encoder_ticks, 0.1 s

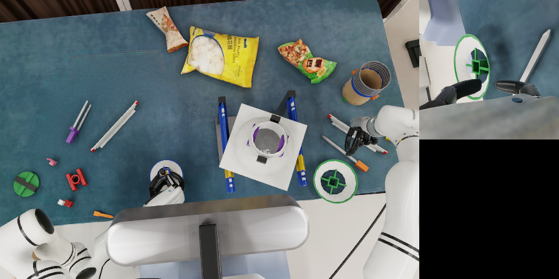R joints 61 -65 -12 -44 -26 -41 -3, 355 -439 64, -60 46 -65, 61 -27 -75, 19, tips 2 101 116, -13 120 146, -18 69 92, -34 75 80, -50 77 69. L joints -60 -91 28 -99 82 85 99, 342 103 117, 76 7 -65, 9 -100 0, 29, tips -1 97 119, 17 124 146, 20 69 88, 37 74 78, 53 78 69. Camera 199 -6 1119, 22 -3 -97, -11 -99 0
2743,1303,1917,1546,1756,1579,2009,19,2,101,116,-13,120,146,-18,69,92,-34,75,80,-50,77,69,1366,1018,2368,921,2975,3015,3177,29,-1,97,119,17,124,146,20,69,88,37,74,78,53,78,69

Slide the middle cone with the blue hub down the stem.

2743,1303,1917,1546,1756,1579,2009,17,2,101,116,-13,120,146,-18,69,92,-34,75,80,-50,77,69,1373,1004,2368,942,2974,3013,3170,0,-1,97,119,17,124,146,20,69,88,37,74,78,53,78,69
